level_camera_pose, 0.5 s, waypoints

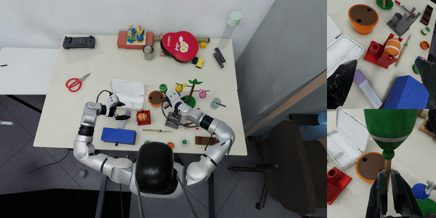R 18 859 395, -52 50 69, 78 -6 62, 7. L -195 853 314, 80 57 17, 40 -29 -87, 83. Camera 1004, 0 94 35, 100 0 0
R504715349448550569578494562007 L451713328580557517540471413083

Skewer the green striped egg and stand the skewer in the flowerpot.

R498711355453530583587500549000
